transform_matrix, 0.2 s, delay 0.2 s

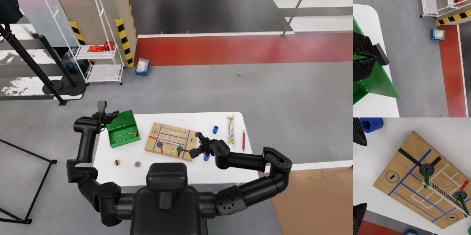R 426 -195 186, 50 18 -85, 76 38 53, 95. L 659 403 205, 70 -15 -70, -20 -98 0, 0. Camera -108 -42 1327, 55 -1 -84, -2 -100 -1
right matrix: -0.417 0.761 0.496 0.426 0.907 0.378 0.184 -0.195 -0.048 0.527 -0.849 0.186; gripper: 0.095
left matrix: 0.683 -0.204 0.701 0.659 -0.142 -0.979 -0.146 0.403 0.716 0.000 -0.698 0.205; gripper: 0.000

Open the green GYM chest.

right matrix: -0.418 0.761 0.496 0.426 0.907 0.379 0.184 -0.196 -0.048 0.527 -0.849 0.186
left matrix: 0.710 -0.258 0.655 0.645 -0.224 -0.965 -0.138 0.405 0.668 -0.048 -0.743 0.214; gripper: 0.013
